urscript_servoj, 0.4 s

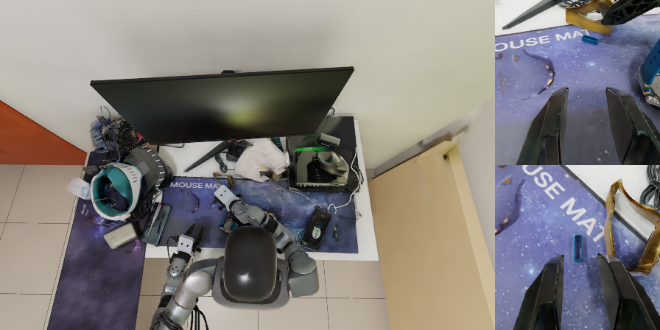R joints -50 7 37 -4 33 71 -18, 264 127 57, 48 56 -68, 75 -66 -1, 24. L joints 57 36 7 -29 -29 -22 -16, 131 206 70, 89 -26 -38, -28 -96 -1, 29. Camera 76 24 1013, 32 1 -95, 6 -100 1
servoj([-0.8725, 0.1219, 0.6463, -0.0752, 0.5727, 1.2451, -0.3103]) # right
rq_move(179) # right
servoj([0.9886, 0.6263, 0.1213, -0.5066, -0.5009, -0.3823, -0.2706]) # left
rq_move(163) # left

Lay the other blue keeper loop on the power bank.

servoj([-0.9274, 0.1807, 0.7423, 0.3378, 0.4647, 0.8984, -0.1953]) # right
rq_move(176) # right
